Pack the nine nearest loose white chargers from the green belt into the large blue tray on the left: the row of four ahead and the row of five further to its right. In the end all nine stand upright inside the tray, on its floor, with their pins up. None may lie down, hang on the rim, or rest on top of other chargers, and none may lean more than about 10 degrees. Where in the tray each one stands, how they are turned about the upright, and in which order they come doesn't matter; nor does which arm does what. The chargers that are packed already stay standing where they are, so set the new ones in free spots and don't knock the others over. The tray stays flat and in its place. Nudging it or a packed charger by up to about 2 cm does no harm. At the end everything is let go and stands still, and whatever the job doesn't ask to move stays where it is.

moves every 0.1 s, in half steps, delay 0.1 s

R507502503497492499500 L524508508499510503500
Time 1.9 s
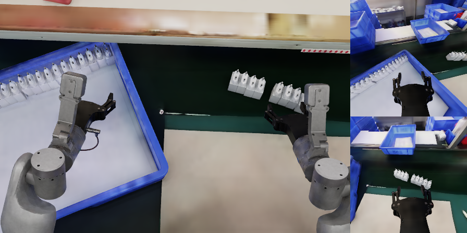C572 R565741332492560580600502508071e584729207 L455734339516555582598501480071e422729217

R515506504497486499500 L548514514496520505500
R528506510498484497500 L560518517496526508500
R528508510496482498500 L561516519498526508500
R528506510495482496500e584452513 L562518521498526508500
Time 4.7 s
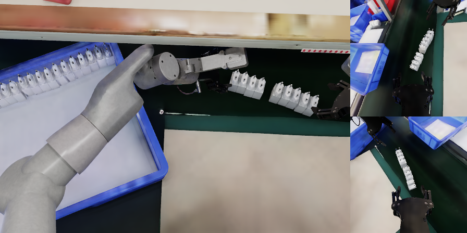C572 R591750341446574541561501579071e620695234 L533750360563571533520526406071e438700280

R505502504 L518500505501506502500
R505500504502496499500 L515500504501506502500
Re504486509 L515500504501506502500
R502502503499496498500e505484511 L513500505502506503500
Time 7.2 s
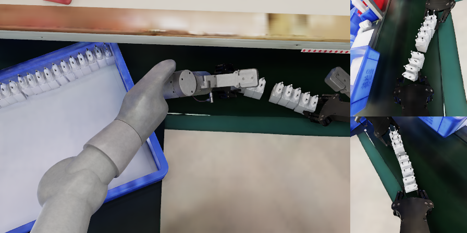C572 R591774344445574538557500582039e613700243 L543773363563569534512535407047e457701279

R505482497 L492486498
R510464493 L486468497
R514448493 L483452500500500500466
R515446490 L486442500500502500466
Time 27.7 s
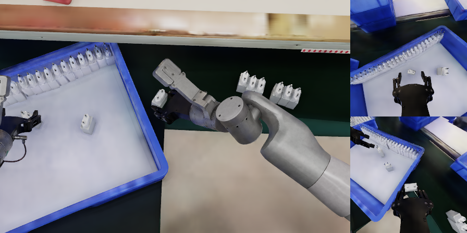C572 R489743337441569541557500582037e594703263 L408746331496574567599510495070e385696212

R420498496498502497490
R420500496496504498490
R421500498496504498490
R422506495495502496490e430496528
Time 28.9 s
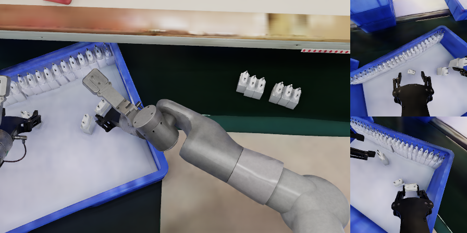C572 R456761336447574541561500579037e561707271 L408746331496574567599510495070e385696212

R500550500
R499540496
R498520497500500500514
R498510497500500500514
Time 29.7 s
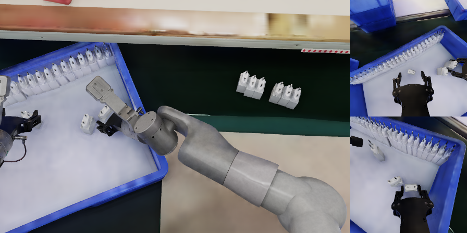C572 R456770337447575541561500579049e560708271 L408746331496574567599510495070e385696212

hold
R502478496
R504456495
R509426499
R512410499
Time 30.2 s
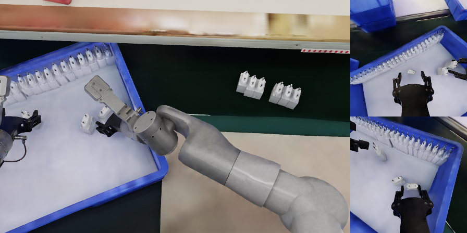C572 R456765335448575540561501579049e561708271 L408746331496574567599510495070e385696212

R514404500
R516410499
R511446502e516480513
R503478505e509484510
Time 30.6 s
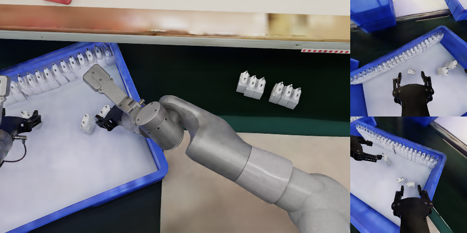C572 R458748334447575540561501579049e565706272 L408746331496574567599510495070e385696212

R504496507
R502498503
hold
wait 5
R527498504500498500522
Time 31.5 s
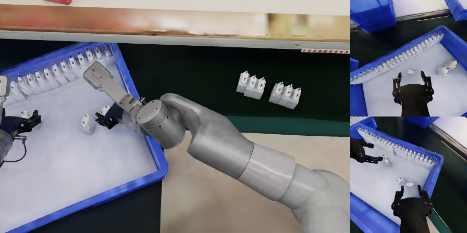C572 R459747335447575541561500579049e567704273 L408746331496574567599510495070e385696212

R555498506500496500522
R575500512502498499515
R577502511502498499500
R577502511500496500500e573468497
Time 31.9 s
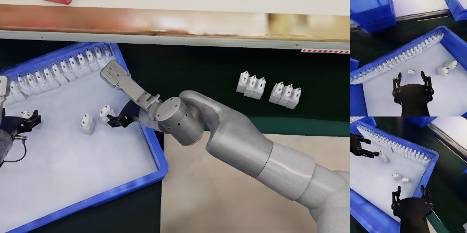C572 R469746336446574540559500580070e575702273 L408746331496574567599510495070e385696212

R578502512e572462495
R582500515501496497500
R579502510
R578502512502498499500
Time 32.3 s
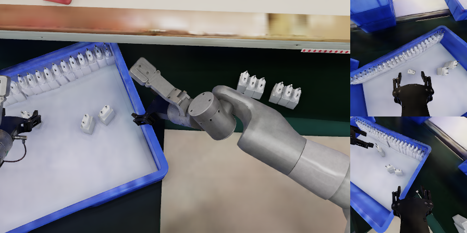C572 R484747337445575538557500582070e589696271 L408746331496574567599510495070e385696212

R577504511500496500500
R579504510
R580504511500498500500
R577506511500496500500
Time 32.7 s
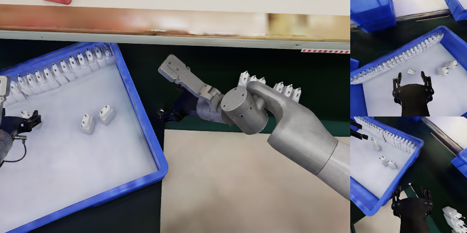C572 R498747339444574536554501584070e599691267 L408746331496574567599510495070e385696212

R580506511501496497500
R580506511
R578506512500498500500
R580508511500496500500
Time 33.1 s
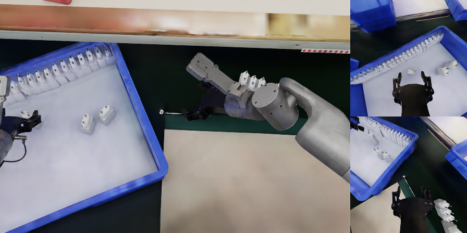C572 R513748340443574534551500586070e608686262 L408746331496574567599510495070e385696212

R581508513
R580508511499498498500e525494473
R579508510e522496475
R576508509498498501500
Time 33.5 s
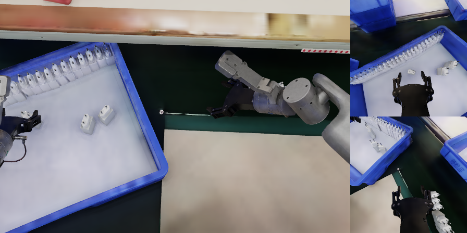C572 R528749342442574533549500587070e613683258 L408746331496574567599510495070e385696212

R578510508500496500500
R580508511
R579506510499498498500
R579504510499496498500
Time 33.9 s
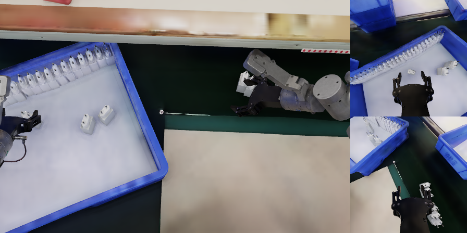C572 R542751344440574531546500589070e617681254 L408746331496574567599510495070e385696212

R577504511
R577504511500498500500
R577504511
R580504511500498500500
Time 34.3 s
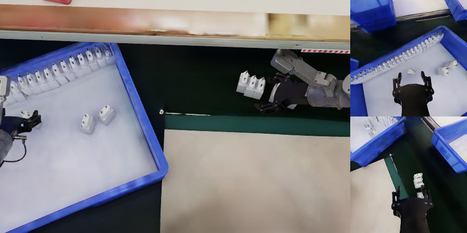C572 R557751345440574529543500590070e619679252 L408746331496574567599510495070e385696212

R576504509500496500500
R548502506
R539502508e496510501
R538500503500498500500e495510503
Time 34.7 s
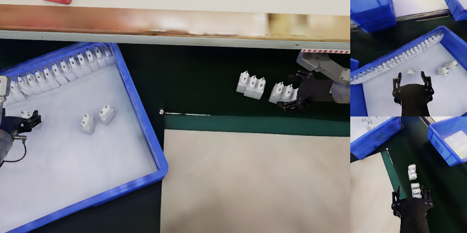C572 R569752347439574528542500591070e619679252 L408746331496574567599510495070e385696212

R541504504
R528504503
R521502503498498501500
R518500502
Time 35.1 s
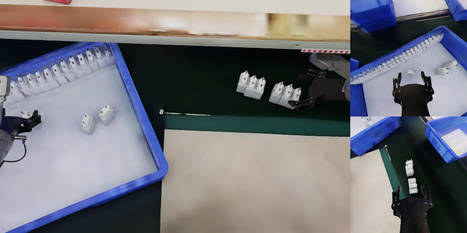C572 R576752347439574527541500591070e618680252 L408746331496574567599510495070e385696212

R519500504
R517500503
R516502502
R513502501499498498500
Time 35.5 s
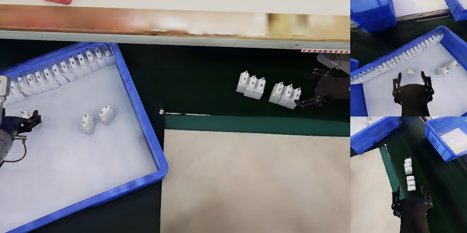C572 R580752348438574527540500592070e618680253 L408746331496574567599510495070e385696212

R513502501
R511500502
R506500501
hold
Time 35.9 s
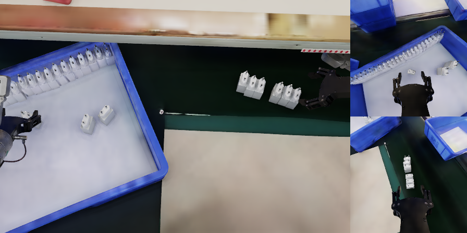C572 R582752348439574526540500592070e617680254 L408746331496574567599510495070e385696212

hold
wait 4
R497522499
R494544502
R490562499
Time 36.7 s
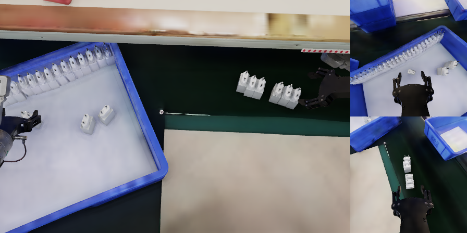C572 R582754349439574526539500592070e616681255 L408746331496574567599510495070e385696212

R490566499500502500500
R492568498
R492568498
R492556498
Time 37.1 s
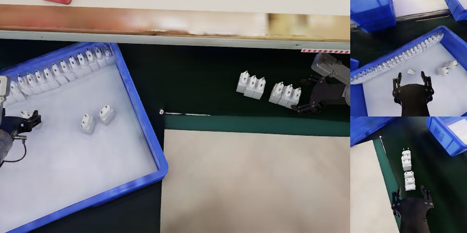C572 R581766349439574527540499592070e612686257 L408746331496574567599510495070e385696212

R494546499
R497526499498500501460
R499512498498500501460
R499502498500500500460
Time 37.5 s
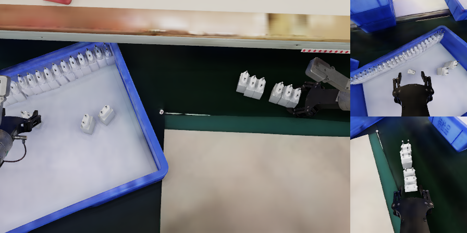C572 R580773349439574527540500592050e608689260 L408746331496574567599510495070e385696212

R499502498500500500470
R499502498500500500475
R502502499500500500475
R500500500500500500475
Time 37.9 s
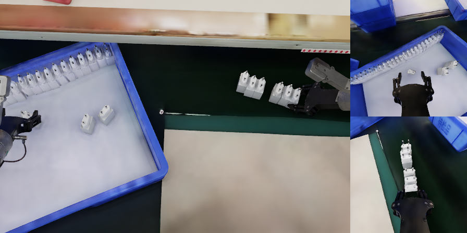C572 R580774349439574527540500592037e609689260 L408746331496574567599510495070e385696212

R505482497
R508464494
R517448496
R518440498
R511460502
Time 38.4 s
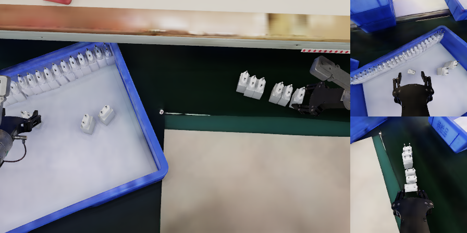C572 R582767347439575526540501592037e612687257 L408746331496574567599510495070e385696212

R505482504
R498494501
R498494501
R499496503
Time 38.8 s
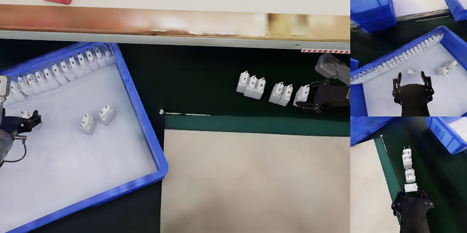C572 R583764347439575526540501592037e614685256 L408746331496574567599510495070e385696212

R499496503
R499496503
hold
hold
hold
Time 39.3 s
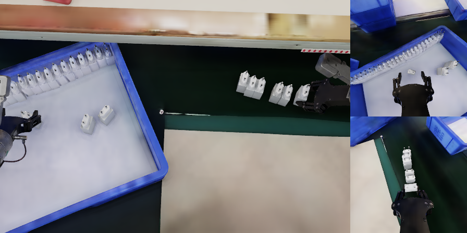C572 R583764348439574527540500592037e615684255 L408746331496574567599510495070e385696212

hold
R497480485
R495462467
R486452461
R472454461
R451464470
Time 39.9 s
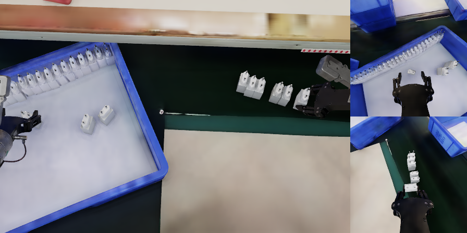C572 R580757342439574526540501592037e620681249 L408746331496574567599510495070e385696212

R442476479
R433482483500502500490
R432484485
R429486485
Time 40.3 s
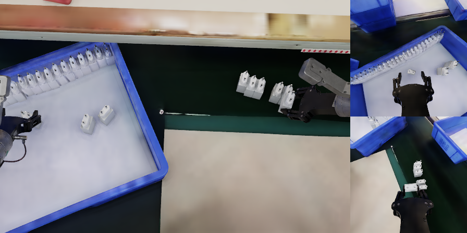C572 R568752338439575527542501591037e623678245 L408746331496574567599510495070e385696212

R429488485
R429490485
R427490484
R427492484501500502490
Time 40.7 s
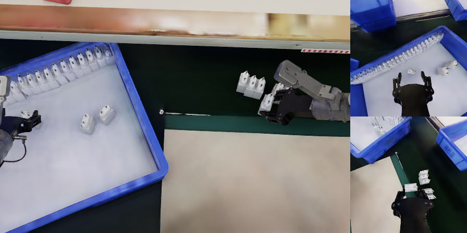C572 R554749336439575528542500591037e623678245 L408746331496574567599510495070e385696212

R427492484e492520506
R428494483e488524511
R424496484
R423496482500500500490
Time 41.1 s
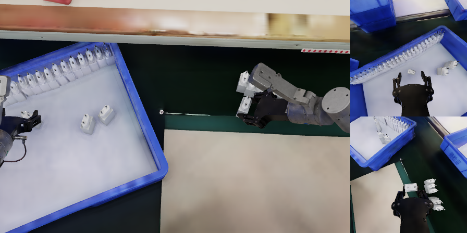C572 R540747333439574529543500590037e621681247 L408746331496574567599510495070e385696212

R424494484
R426494483
R424496484
R424496484500500500490
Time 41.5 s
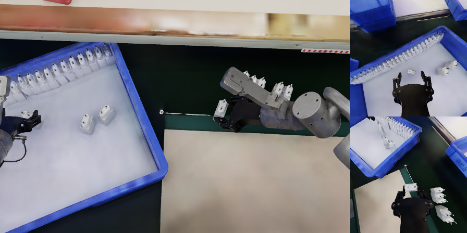C572 R526746331440574529543500590037e617685251 L408746331496574567599510495070e385696212

R424494484
R424494484
R424494484e462538523
R423496482498500501490e458540523
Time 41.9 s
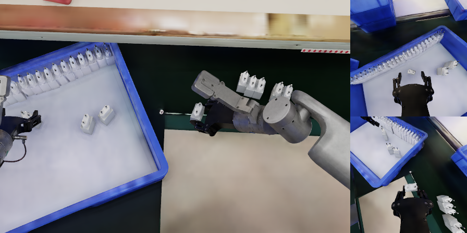C572 R512744328441575530544499590037e611689256 L408746331496574567599510495070e385696212

R422498480
R423498482
R422496485
R422498485501500502490
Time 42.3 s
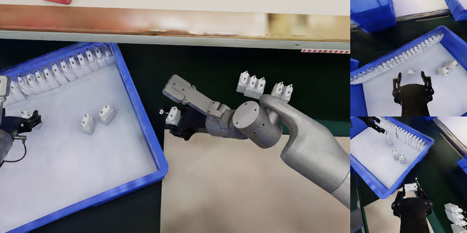C572 R498743326441575530544500590037e603696261 L408746331496574567599510495070e385696212

R424498484
R424500481
R424500484498502501490e446512527
R423502482e444508528
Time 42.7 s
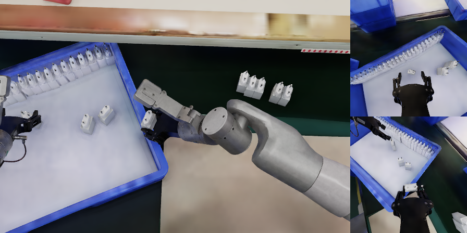C572 R483743323441574530545500589037e592701265 L408746331496574567599510495070e385696212

R425500485
R425500485
R424502484
R423502482
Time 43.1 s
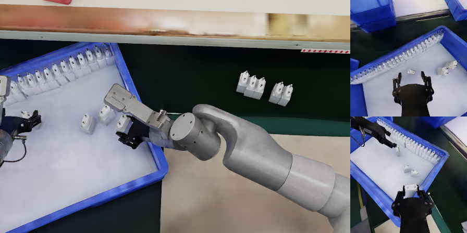C572 R469743321441574531546499589037e581703270 L408746331496574567599510495070e385696212

R424502481e440494521
R424506481500500500490e441488523
R428506490
R431520486
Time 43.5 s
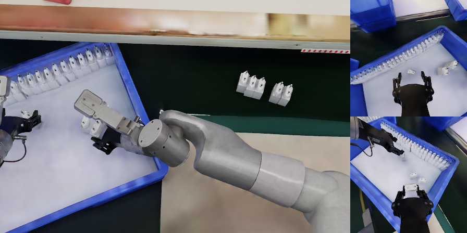C572 R454744318441574531546500589037e569704273 L408746331496574567599510495070e385696212

R433532487500502500490
R446550488e454494507
R455560487e465492505
R478566500
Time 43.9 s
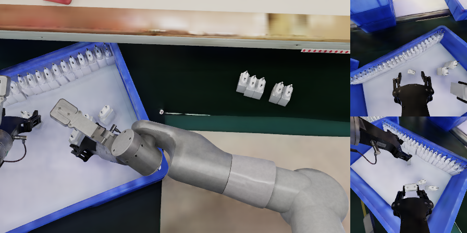C572 R442751316441574531547500588037e559704274 L408746331496574567599510495070e385696212

R486570497
R495572496
R498568497
R501552497
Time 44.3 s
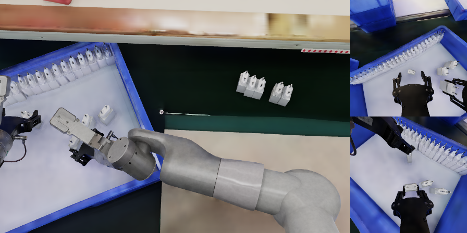C572 R440763316441574532547499588037e555705273 L408746331496574567599510495070e385696212

R499538496
R499520496499500498514
R499510496499500498514
R499504498500500500512
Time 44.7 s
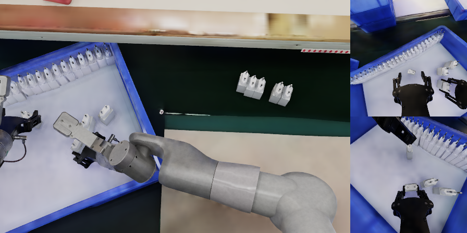C572 R440769316441575532547499588042e554706272 L408746331496574567599510495070e385696212

hold
R501504497
R501504497
hold
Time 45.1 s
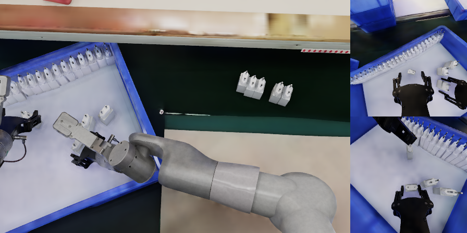C572 R440769316441574532547500588049e554706272 L408746331496574567599510495070e385696212

R503478498
R506456498
R507426500
R512410499
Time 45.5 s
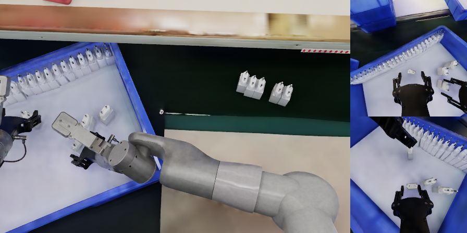C572 R440764314442575531547500588049e556706272 L408746331496574567599510495070e385696212

R513406498
R516410499
R510446501
R502478503
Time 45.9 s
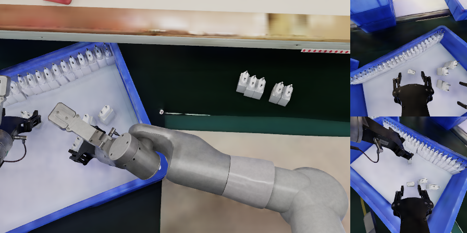C572 R443748314442575531547500588049e559704274 L408746331496574567599510495070e385696212

hold
hold
hold
R527498508498498501522
R553500515498498501522
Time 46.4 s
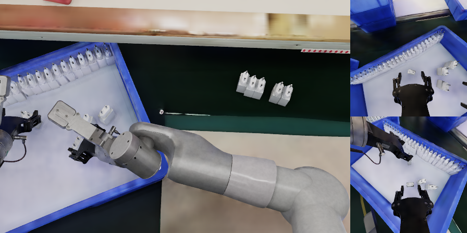C572 R444747314441575531547500588052e561703274 L408746331496574567599510495070e385696212

R573500526502500499515
R574500525
R574500525e570470504
R573502523e569466502
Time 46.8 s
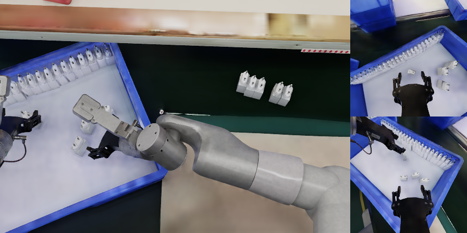C572 R457747317441574530546500589070e572700274 L408746331496574567599510495070e385696212

R574500525
R575500522500498500500
R576502523
R577502525
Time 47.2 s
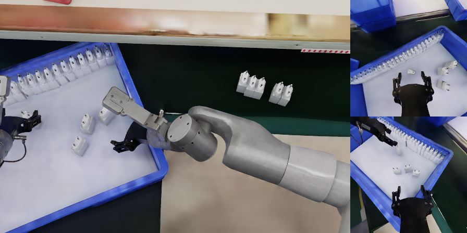C572 R471746321440574530545501589070e585695274 L408746331496574567599510495070e385696212

R575502522
R575502522
R575502522
R575502522500498500500
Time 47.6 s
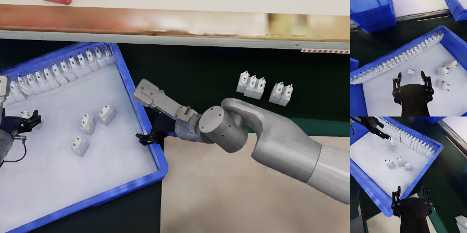C572 R485747325440574530545501589070e596690270 L408746331496574567599510495070e385696212

R575504522
R577506525
R576508523
R576508523e534490472
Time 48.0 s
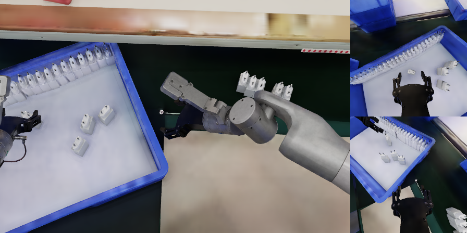C572 R499747329439574529543501590070e605685265 L408746331496574567599510495070e385696212

R578508522e531492472
R575508522500500500500
R574510520
R577510521
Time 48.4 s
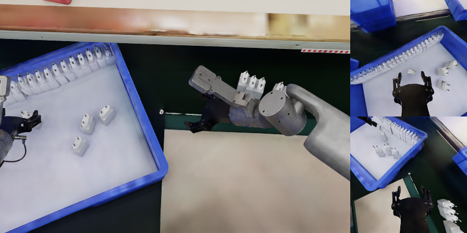C572 R513748333439574529543501590070e611683260 L408746331496574567599510495070e385696212

R577510521
R577510521499500498500
R575510522
R576510523
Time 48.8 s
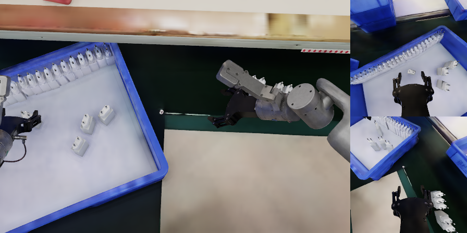C572 R528750337439574528542501591070e615680257 L408746331496574567599510495070e385696212

R575508522502500499500
R577508521
R576508519499498498500e507504488
R574508520e503506491
